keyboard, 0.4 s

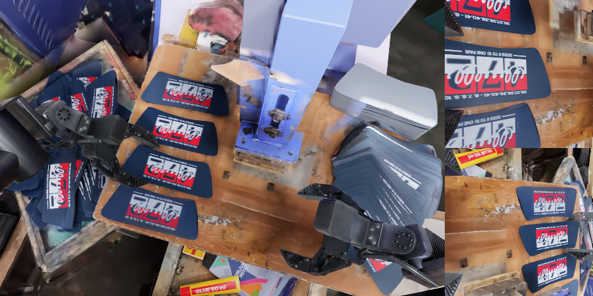R 122 704 89, -58 78 25, 33 -6 94, 103. L -165 819 233, 60 78 -16, -27 1 -96, 82. Camera 841, 0 95 32, 100 0 0

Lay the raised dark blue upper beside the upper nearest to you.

R> x1 L> a7 f10 w6 k1 q1 z10
